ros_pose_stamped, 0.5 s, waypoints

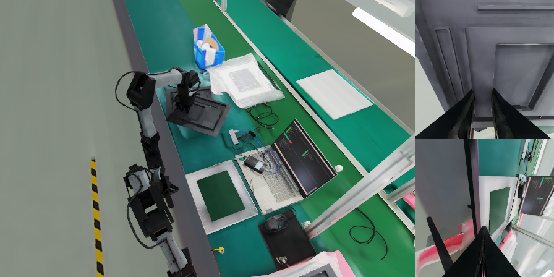R 62 32 77, 74 0 -68, 68 1 74, 0. L 237 457 100, -1 0 -100, 73 -68 -1, 30. Camera 48 -444 1075, 20 56 -81, 94 -34 -1
right_pose: {position: {x: 0.0616, y: 0.0318, z: 0.0771}, orientation: {x: 0.644, y: 0.651, z: 0.282, w: 0.286}}
right_gripper: {position: 0.0000}
left_pose: {position: {x: 0.2369, y: 0.4566, z: 0.1002}, orientation: {x: -0.916, y: -0.401, z: 0.005, w: 0.004}}
left_gripper: {position: 0.0298}

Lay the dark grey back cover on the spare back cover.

left_pose: {position: {x: 0.2288, y: 0.5655, z: 0.0791}, orientation: {x: -0.816, y: -0.577, z: 0.007, w: 0.003}}
left_gripper: {position: 0.0000}
